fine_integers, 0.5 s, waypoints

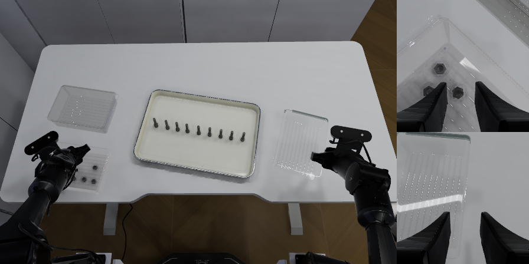R 279 -356 121, 56 -12 -82, -21 -98 0, 29. L 298 392 49, 45 33 -83, 61 -79 1, 27. Camera -14 -14 869, 44 2 -90, 1 -100 -2
27921,-35559,12115,29240,-3047,9151,2901,29826,39242,4936,-26894,-9227,-8358,2731

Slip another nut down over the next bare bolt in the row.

27922,-35559,12118,29224,-3028,9180,2966,29900,39734,4023,-26754,-10106,-7731,2828
